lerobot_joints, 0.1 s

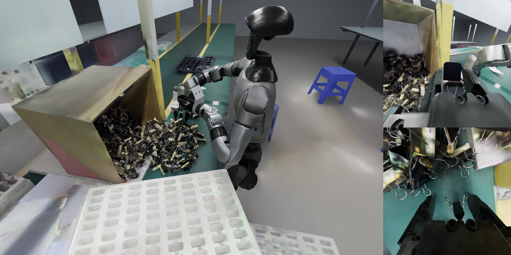R joints -66 -41 69 30 26 34 52, 321 -118 20, 3 30 -95, 97 -24 -4, 57. L joints -23 30 -45 -37 -33 20 30, 284 -31 204, 82 -57 3, -57 -82 4, 33. Camera 87 655 586, 17 -77 -61, -98 -22 0
{"right_j1.pos": -66.3, "right_j2.pos": -41.0, "right_j3.pos": 69.0, "right_j4.pos": 29.5, "right_j5.pos": 25.6, "right_j6.pos": 34.3, "right_j7.pos": 52.1, "right_grip.pos": 70, "left_j1.pos": -23.1, "left_j2.pos": 29.8, "left_j3.pos": -45.1, "left_j4.pos": -36.6, "left_j5.pos": -33.1, "left_j6.pos": 19.9, "left_j7.pos": 30.5, "left_grip.pos": 41}

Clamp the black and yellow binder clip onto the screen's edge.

{"right_j1.pos": -67.3, "right_j2.pos": -39.1, "right_j3.pos": 69.8, "right_j4.pos": 35.1, "right_j5.pos": 23.8, "right_j6.pos": 29.5, "right_j7.pos": 53.6, "right_grip.pos": 71, "left_j1.pos": -23.1, "left_j2.pos": 29.8, "left_j3.pos": -45.1, "left_j4.pos": -36.6, "left_j5.pos": -33.1, "left_j6.pos": 19.9, "left_j7.pos": 30.5, "left_grip.pos": 0}
